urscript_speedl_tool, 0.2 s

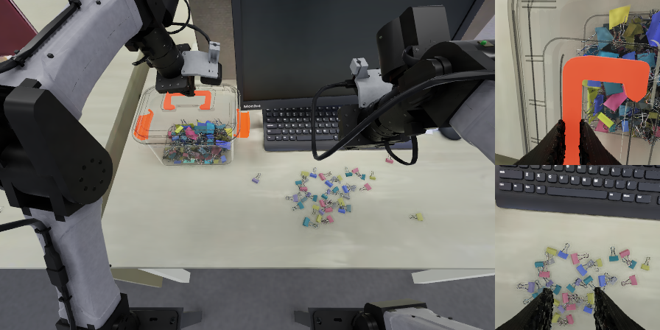R 192 373 278, -4 92 40, 100 0 9, 30. L -139 399 432, 16 95 25, 1 25 -97, 12. Camera 564, -1 86 50, 100 1 0

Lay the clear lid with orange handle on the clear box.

speedl(in_tool([0.000, 0.000, 0.000, 0.00, 0.00, 0.00]), a=5) # right
rq_move(175) # right
speedl(in_tool([-0.012, 0.006, 0.014, 0.02, -0.01, -0.01]), a=5) # left
rq_move(255) # left
